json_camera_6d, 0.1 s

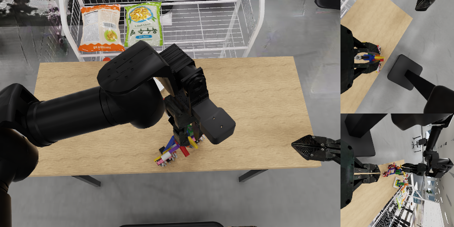R 307 78 622, -86 -8 51, 28 -90 34, 0. L 55 65 647, 15 57 81, -83 51 -21, 18. Camera 846, 0 -38 -92
{"right": {"position": [0.307, 0.078, 0.622], "rotation": [-0.427, -0.436, -0.792, 0.280, -0.897, 0.342], "gripper": 0.000}, "left": {"position": [0.055, 0.065, 0.647], "rotation": [0.531, 0.640, -0.555, -0.834, 0.512, -0.207], "gripper": 0.018}}

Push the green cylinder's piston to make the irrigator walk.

{"right": {"position": [0.279, 0.066, 0.616], "rotation": [-0.391, -0.367, -0.844, 0.192, -0.929, 0.316], "gripper": 0.000}, "left": {"position": [0.049, 0.052, 0.632], "rotation": [0.537, 0.638, -0.552, -0.830, 0.517, -0.210], "gripper": 0.018}}
